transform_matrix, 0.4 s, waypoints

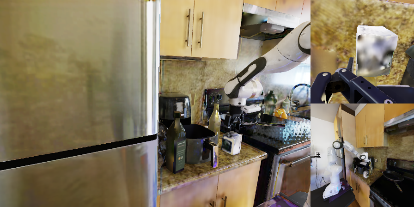R 493 -136 141, -2 2 -100, -13 99 2, 86. Camera -168 653 507, 90 -37 -22, -38 -93 1
matrix: -0.992 -0.125 -0.016 0.493 -0.126 0.992 0.017 -0.136 0.014 0.019 -1.000 0.141; gripper: 0.086

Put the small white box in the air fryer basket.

matrix: -0.991 -0.134 -0.004 0.497 -0.134 0.991 -0.001 -0.139 0.004 -0.001 -1.000 0.082
